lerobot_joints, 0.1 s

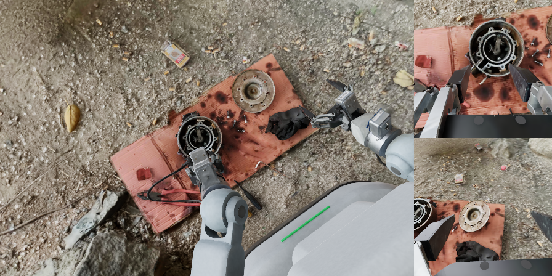R joints -114 74 29 123 11 -13 3, 308 -220 255, 82 10 -56, 12 -99 1, 101. L joints 73 -58 6 -113 -59 43 -46, 351 123 166, 48 -10 -87, -17 -99 2, 54. Camera 281 149 1283, 9 -7 -99, -58 -81 0
{"right_j1.pos": -113.9, "right_j2.pos": 73.5, "right_j3.pos": 28.6, "right_j4.pos": 122.7, "right_j5.pos": 11.4, "right_j6.pos": -13.5, "right_j7.pos": 2.6, "right_grip.pos": 100, "left_j1.pos": 72.7, "left_j2.pos": -57.6, "left_j3.pos": 5.9, "left_j4.pos": -113.0, "left_j5.pos": -58.7, "left_j6.pos": 42.7, "left_j7.pos": -46.0, "left_grip.pos": 53}

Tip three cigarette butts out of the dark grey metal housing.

{"right_j1.pos": -113.9, "right_j2.pos": 73.5, "right_j3.pos": 28.6, "right_j4.pos": 122.7, "right_j5.pos": 11.4, "right_j6.pos": -13.5, "right_j7.pos": 2.6, "right_grip.pos": 100, "left_j1.pos": 59.8, "left_j2.pos": -59.2, "left_j3.pos": 16.0, "left_j4.pos": -106.0, "left_j5.pos": -73.1, "left_j6.pos": 43.5, "left_j7.pos": -56.8, "left_grip.pos": 52}
